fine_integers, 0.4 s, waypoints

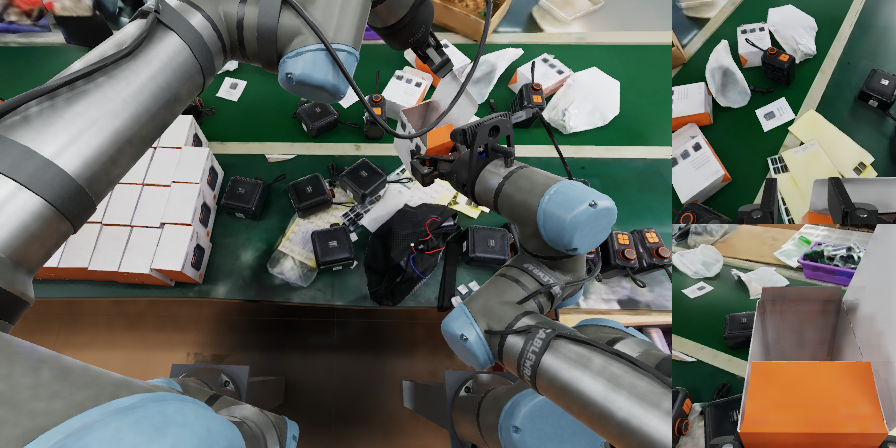R 461 -152 225, 75 34 -57, 42 -91 1, 61. L 546 -144 349, 28 -57 -77, -90 -43 -1, 37. Camera 76 8 752, 40 2 -92, 2 -100 -2
46066,-15166,22549,-25603,-5629,-13499,6102,54639,-14398,34890,22451,-14291,8117,3657

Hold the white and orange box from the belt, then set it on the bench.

46066,-15167,22550,-25592,-5629,-13489,2024,56535,-13689,36450,24159,-15379,5378,3693
